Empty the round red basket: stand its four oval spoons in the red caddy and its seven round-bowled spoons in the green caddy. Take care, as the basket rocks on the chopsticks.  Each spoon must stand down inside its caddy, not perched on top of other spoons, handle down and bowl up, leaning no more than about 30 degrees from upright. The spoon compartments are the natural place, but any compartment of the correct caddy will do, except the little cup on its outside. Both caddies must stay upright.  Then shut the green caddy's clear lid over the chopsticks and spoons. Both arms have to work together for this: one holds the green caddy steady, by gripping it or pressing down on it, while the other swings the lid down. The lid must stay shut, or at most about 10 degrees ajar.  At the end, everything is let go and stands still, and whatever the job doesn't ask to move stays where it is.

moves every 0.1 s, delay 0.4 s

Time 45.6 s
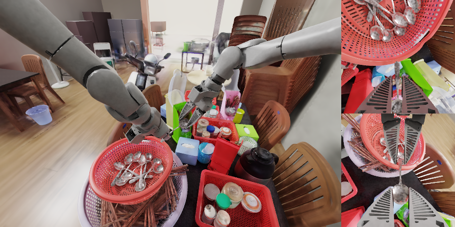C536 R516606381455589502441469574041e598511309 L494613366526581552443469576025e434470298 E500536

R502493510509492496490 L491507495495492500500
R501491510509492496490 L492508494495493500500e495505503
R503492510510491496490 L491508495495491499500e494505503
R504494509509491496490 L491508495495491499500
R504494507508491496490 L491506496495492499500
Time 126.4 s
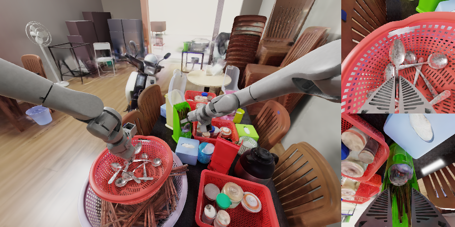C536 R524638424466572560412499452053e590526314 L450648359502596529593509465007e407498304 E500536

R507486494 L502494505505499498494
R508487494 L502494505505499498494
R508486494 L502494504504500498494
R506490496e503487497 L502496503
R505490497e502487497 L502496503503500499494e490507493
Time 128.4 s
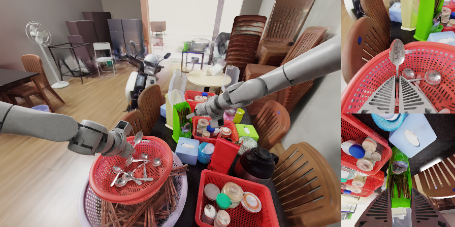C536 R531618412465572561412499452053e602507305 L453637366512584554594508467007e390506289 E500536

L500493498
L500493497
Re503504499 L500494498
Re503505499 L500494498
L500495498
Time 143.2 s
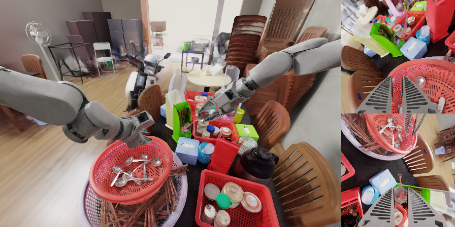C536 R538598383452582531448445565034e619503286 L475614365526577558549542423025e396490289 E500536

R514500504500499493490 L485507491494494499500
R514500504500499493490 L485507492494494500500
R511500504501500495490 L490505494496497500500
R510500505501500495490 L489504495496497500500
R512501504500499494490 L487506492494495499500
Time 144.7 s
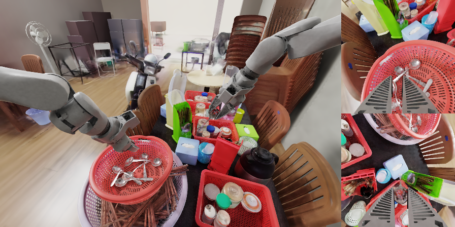C536 R553597386476593529433463564034e613495290 L459622356518589542567520428025e390493282 E500536

R515501504500499492490 L487508489493494499500
R515500504500500492490 L487508490493494499500
R515500505500500492490 L487508490493494499500
R513500504501499494490 L489507491494495499500
R513500503501499493490 L489507490493495499500
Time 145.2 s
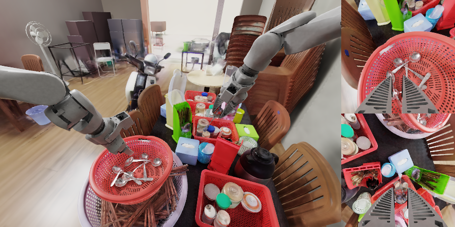C536 R558597387486595528428471563034e610492292 L453625353516592534573512433025e389493281 E500536

R514500502500499492490 L489508489492495499500
R514500502500499491490 L488509489492494499500
R515500503500499492490 L488509489492494499500
R511501503500500494490 L492507492494496499500
R511501502500500494490 L492507492494496499500
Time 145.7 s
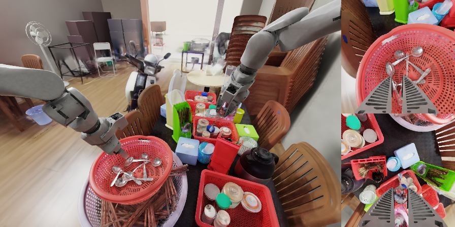C536 R563596388495596528425478562034e607490293 L448628350515595527579505439025e390493281 E500536

R513502501500499492490 L491508490492494499500
R515502501500499490490 L489509489491493499500
R513502500500499491490 L491509490492495499500e501505506
R513503497500499493490 L492509491492494499500e502506507
R514504494500499493490 L492511488491493498500
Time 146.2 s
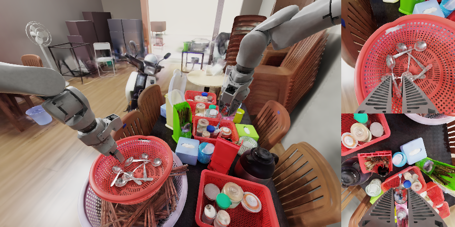C536 R567596389506596528422487561034e603488295 L443631347515597518584497446025e391493283 E500536

R514503494500500494490 L492510490492494499500
R513502495500500494490 L494508491493495499500
R510501498500500496490 L497505493495497499500
R505501497 L498504495496498499500
R503502494 L500503495496498499500
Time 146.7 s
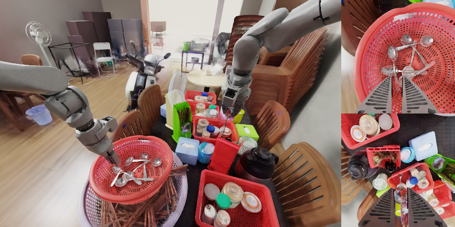C536 R572597387517595528420497560034e600485297 L438635344515599508590490457025e393495287 E500536

R502502493 L500503495496497499500
R502502495 L500503495497498499500
R502502496 L499503495497498499500
R501502496 L500502495497498499500
R501502497e506504498 L500502495497499499500
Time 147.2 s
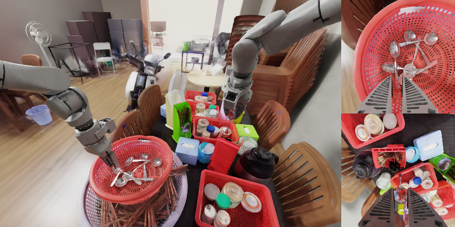C536 R573598384521594527420500561034e599484296 L437638343516599502592486463025e395495290 E500536

R501502498e507504498 L501502496497499500500
R501502497 L500502496
R501502497 L500502496498499500500
R501501498 L499501496
R502501498 L500501497498499499500
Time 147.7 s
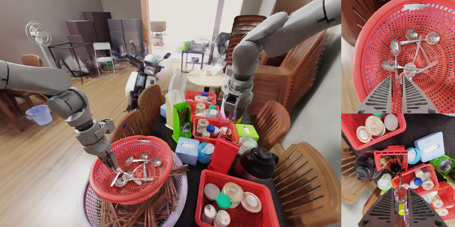C536 R573598382521594528420500561034e601484295 L436639342517599499593484466025e396496292 E500536

R502501499 L500501496
R502501499 L500501496
R502501499 L501501496498499500500
R502501499 L500501496
R502501500 L499501496498499500500
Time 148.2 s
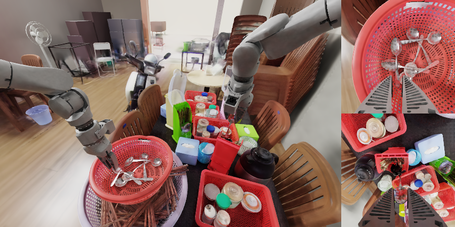C536 R573599380521594527420500561034e601484294 L436639342517599498593483468025e397496293 E500536

R502501500 L499501496
R502501499 L501501497498499499500
R502501499e505504498 L501501498
R502501500e506504499 L501501498
R501502499 L501501498499499500500
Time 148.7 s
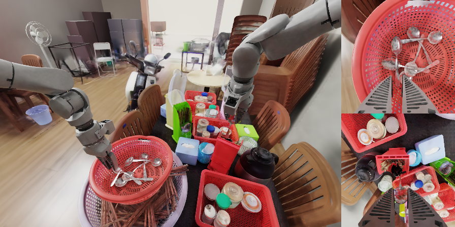C536 R572599379521594527420501561034e602484294 L435640342517599496594483469025e397496294 E500536

R501502499
hold
hold
hold
hold
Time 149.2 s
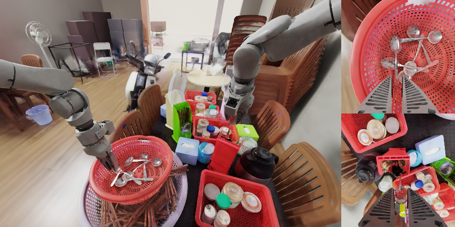C536 R573600378521594527421500561034e603484293 L436640341518598495594482470025e397497294 E500536

hold
hold
R501504497500499503490 L500506501495500501500
R502508494499499505490 L500512501490501502500
R502509493499499506490 L501515500489502503500
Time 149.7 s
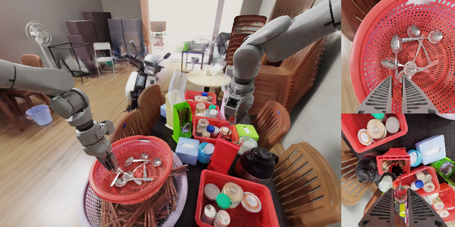C536 R573600378521594528420500561034e604485293 L436640341517598495594482470025e399497296 E500536

R501508494499499506490 L501516497489503503500
R501508494499499506490 L502516496490502503500
R501508494500499506490 L501517496490502503500
R500506495500499505490e515512492 L502514496492502502500e537517523
R500508499498500504490e510515499 L501511496495502502500e526508514
R501513501496500503490 L501507500
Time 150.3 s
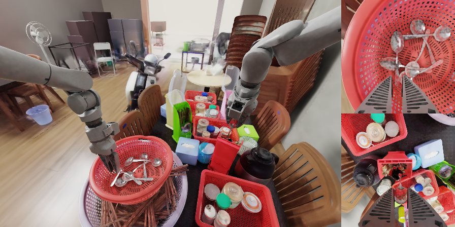C536 R574603376514595527420495560034e608487290 L436646342514597480594481472025e412501308 E500536

R504516502496500502490 L502506501
R503516502496499503490 L501506500
R502515504496499503490 L502507501
R502515504496500503490 L501507501e507498502
R501516504496500503490 L501507500e508498502
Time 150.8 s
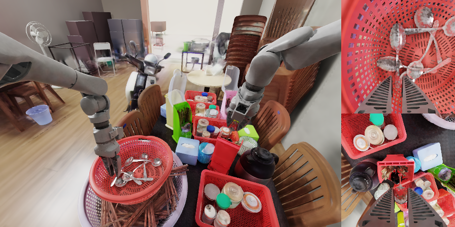C536 R575608375507597524420491559034e613493289 L436651339510595470594481472025e424507316 E500536

R499512502497500503490 L504503502
R498513501498500502490 L504501501
R498514501498499501490 L503500500
R498516501497499501490 L503500500
R499515501497500500490 L502500501
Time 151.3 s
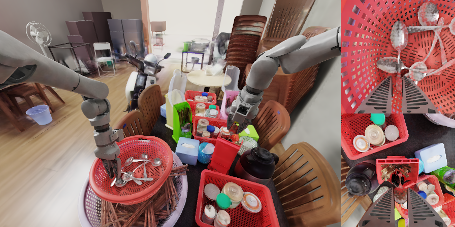C536 R577615377503598518420492559034e612499293 L436654339510595471594482472025e425508316 E500536

R499516500497500500490
R498516500497500500490
R498516500497500501490
R498510500
R498510500498500500490 L500500500500500500475
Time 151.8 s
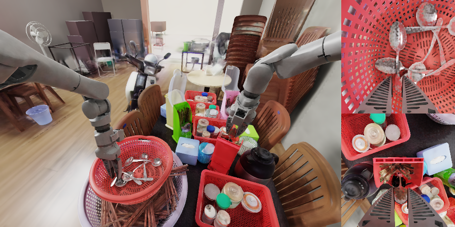C536 R578621378503599515420494559034e610502297 L436654339510595471594481472025e426508317 E500536

R497512500 L500500500500500500475
R498516499498500499490 L500500500501500500489
R499516500498500499490 L500500500501500500489
R499516501498500499490 L499500500500499500489e505498501
R498516499497500499490 Le506499502
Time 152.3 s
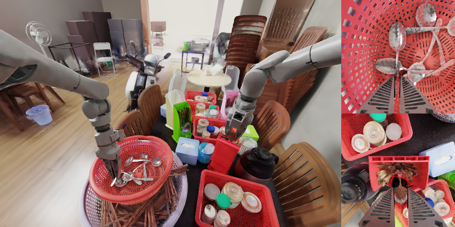C536 R578628378504599511420497559034e608506300 L437654339510595471594481472012e426508317 E500536

R498516499 L501499503
R498512498 L501500501
R498506499499500500514 L500496500
R498501501499500500512 L501491500
R498500501500500501511 L499488499
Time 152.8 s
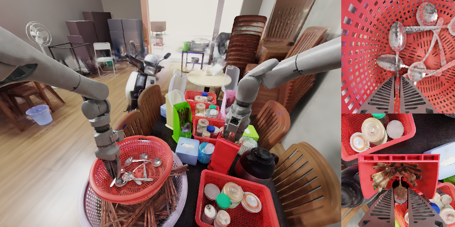C536 R579636379507599508420501559034e605511304 L437654339510595471594481472012e426507317 E500536

R498500499 L497487497
R498494500 L497486496
R499487502501500501500 L498485496
R500485501502500502500 L498485497
R501484500 L497485497
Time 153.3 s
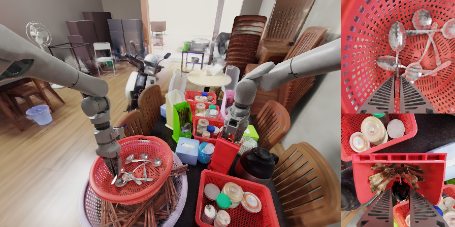C536 R578637378507600507420501559044e604512305 L437650340511595472594481472012e426504316 E500536

R502484502502500502500 L497485496
R502484501 L498484496
R502484501502500501500 L498484497
R502484501 L497485497
R503489501501500501500 L497490496
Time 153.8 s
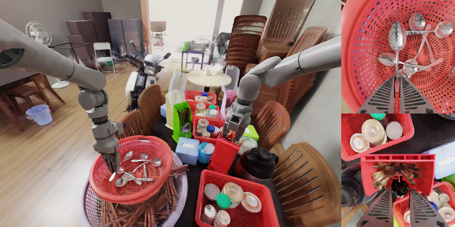C536 R578632379505599509420498559044e606509303 L437644340511595472594481472012e425500314 E500536

R503489500503500500500 L498489496
R502487499504500499500 L498487496e506489497
R500483502505501499500 L498485496e506487497
R501483503506501499500 L501484498
R501483503506500498500 L501484498
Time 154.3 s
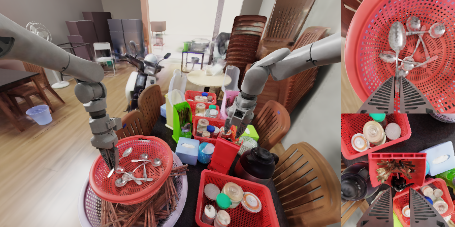C536 R579625380503599512419496559044e608505300 L437637340511595472594481472012e425495312 E500536

R500483503506500498500 L499484496
R500483503505500498500 L499484496
R501483502505501499500 L499484496
R502488501504501499500 L499489496
R502494501 L499495496
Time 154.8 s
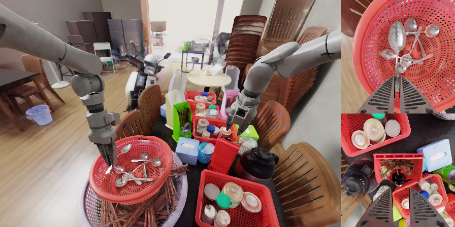C536 R579618380506598520420493559044e611500295 L437630340510596472594482471012e426491310 E500536

Re503504498 L499499496
Re503505499 L499500496e505498501
L499500496e505498501
hold
hold
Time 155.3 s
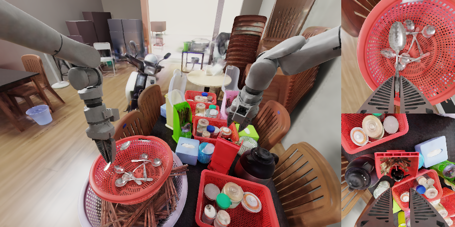C536 R579612380508596525420491559044e612496292 L437625340510596472594482471012e426488309 E500536

hold
R495497499499500503513 L503498502503503500490
R490494498499501506513 L505496503506506500490
R486490498499501508507 L505495505508507501490
R486489500499501508500 L504495505508506501490
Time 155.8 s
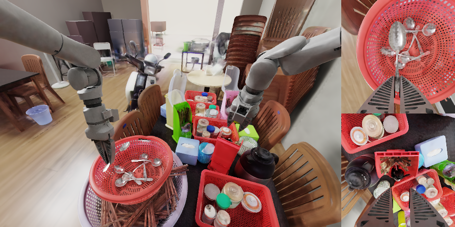C536 R579612380508596526420491559044e613497291 L436625339510595471594481472012e427487308 E500536

R486488501499501508500 L506495505508506501490
R485489500499502508500 L508495506508507501490
R485489500500502508500 L509494507508507500490
R487489500500501507500 L508495507508506500490e485494487
R486489500499501508500 L509495509508506501490e484495488
